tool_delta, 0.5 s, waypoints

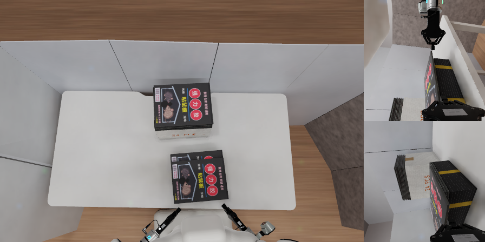R 185 1279 -57, -64 10 76, 1 99 -12, 0. L -15 1280 -74, 70 8 71, 1 99 -13, 0. Camera 1372, 0 97 26, 100 0 0

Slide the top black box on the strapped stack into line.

R527495540499500501500 L464494532500500500500
